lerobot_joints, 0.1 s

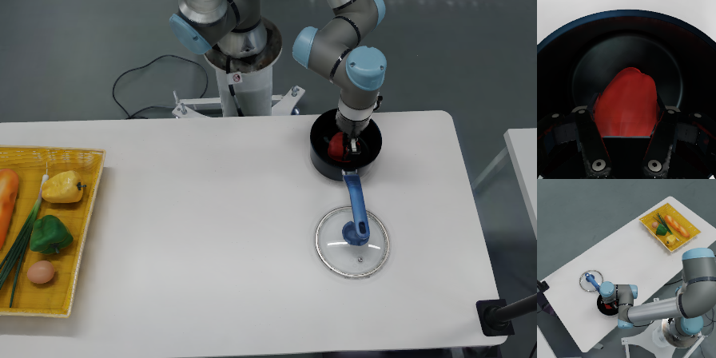R joints 169 -101 -124 -44 90 -43, 221 425 36, 0 1 -100, 85 53 1, 59. Camera 821 528 1009, -40 -21 -89, -47 88 0
{"j1.pos": 168.8, "j2.pos": -101.3, "j3.pos": -124.4, "j4.pos": -43.7, "j5.pos": 89.5, "j6.pos": -43.3, "grip.pos": 67}

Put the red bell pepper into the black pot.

{"j1.pos": 168.8, "j2.pos": -101.8, "j3.pos": -124.4, "j4.pos": -43.8, "j5.pos": 89.6, "j6.pos": -43.3, "grip.pos": 80}
